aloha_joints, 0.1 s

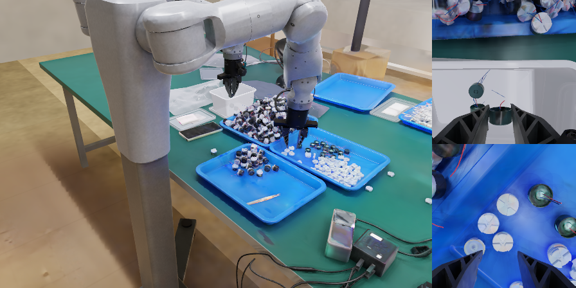R joints 10 -72 -62 -73 109 40 13, 459 -174 36, 0 0 -100, 72 -69 0, 28. L joints -6 -67 46 -56 -45 18 -57, 519 214 88, 0 -1 -100, -100 -1 0, 18. Camera -391 -798 651, 55 66 -51, 77 -63 0
[-0.105, -1.166, 0.811, -0.978, -0.792, 0.306, -0.992, 0.22, 0.181, -1.250, -1.076, -1.272, 1.895, 0.697, 0.234, 0.34]

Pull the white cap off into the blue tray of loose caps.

[-0.070, -1.179, 0.810, -0.949, -0.792, 0.294, -0.978, 0.00, 0.232, -1.262, -1.110, -1.303, 1.879, 0.681, 0.274, 0.33]
